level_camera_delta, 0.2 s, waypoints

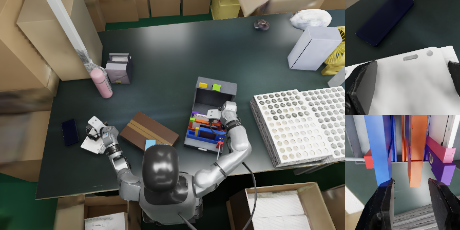R 237 959 456, 5 100 3, 26 -4 97, 36. L -452 1034 467, -75 57 34, 51 17 84, 78. Camera 1120, -2 88 47, 100 2 0

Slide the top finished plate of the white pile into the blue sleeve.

R502488493501500502501 L495500492500499500500
